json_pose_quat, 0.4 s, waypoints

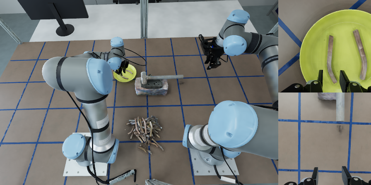R 438 -351 286, 1 3 -100, 100 6 1, 42. L 563 185 63, 0 0 -100, 73 -69 0, 30. Camera -130 40 975, 49 2 -87, -1 -100 -3
{"right": {"position": [0.438, -0.351, 0.286], "rotation": [0.007, -0.686, -0.728, -0.011], "gripper": 0.042}, "left": {"position": [0.563, 0.185, 0.063], "rotation": [0.000, 0.919, 0.395, -0.001], "gripper": 0.030}}

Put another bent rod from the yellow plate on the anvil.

{"left": {"position": [0.570, 0.193, 0.019]}}
